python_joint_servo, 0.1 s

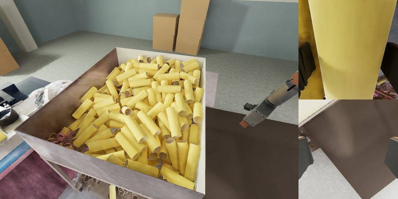R joints -62 44 97 -120 55 127 -7, 581 -452 124, 28 0 -96, 60 -78 18, 72. L joints -106 16 159 -108 -69 37 -12, 502 790 35, 10 23 -97, -38 -89 -25, 63. Torso joints 581. Base. Camera 148 2 626, 75 0 -66, 0 -100 -1
right.servo_j([-1.082, 0.762, 1.698, -2.089, 0.953, 2.213, -0.130])
right.gripper.move(0.072)
left.servo_j([-1.856, 0.276, 2.768, -1.893, -1.210, 0.643, -0.216])
left.gripper.move(0.063)
torso.move(0.581)
base.move(0.000, 0.000, 0.000)

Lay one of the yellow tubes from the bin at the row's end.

left.servo_j([-1.795, 0.302, 2.723, -1.890, -1.271, 0.618, -0.171])
left.gripper.move(0.070)
